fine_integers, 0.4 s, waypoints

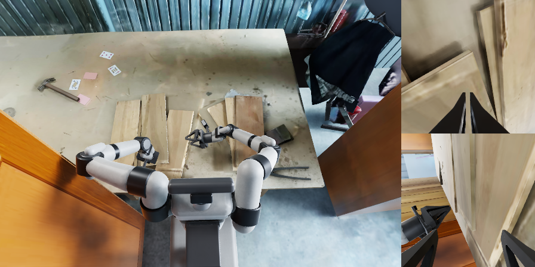R 409 56 73, 4 94 -35, -2 -35 -94, 69. L 318 295 64, 17 35 -92, 24 89 38, 5. Camera -184 -4 1292, 46 0 -89, -3 -100 -2
40898,5604,7338,-19234,433,-309,6900,31779,29451,6403,4144,29312,5685,460

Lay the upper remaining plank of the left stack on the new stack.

40912,5612,7352,-19235,432,-315,7003,37342,33126,6370,-274,31011,622,474
